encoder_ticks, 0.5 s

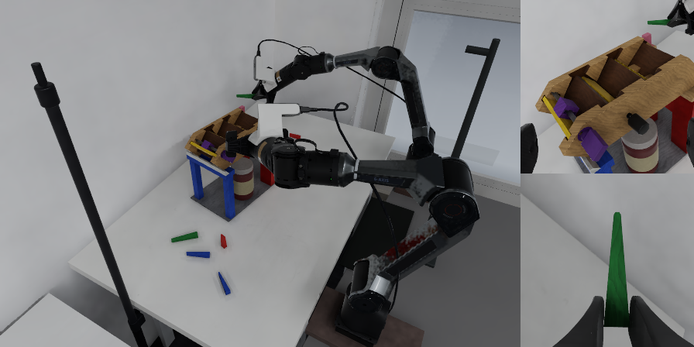R joints 7 118 -95 -16 23 -24, 574 -249 165, 76 -3 -65, 42 -73 53, 14. L joints 11 67 -54 -75 51 94, 336 194 318, 73 -60 -32, -66 -73 -15, 88. Camera -27 787 775, 38 -68 -63, -87 -49 0
2130,3386,968,1871,2311,1777,14,2174,2811,1438,1190,2634,3120,88

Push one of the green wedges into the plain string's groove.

2200,3325,969,1820,2311,1588,0,2169,2811,1436,1178,2633,3122,88
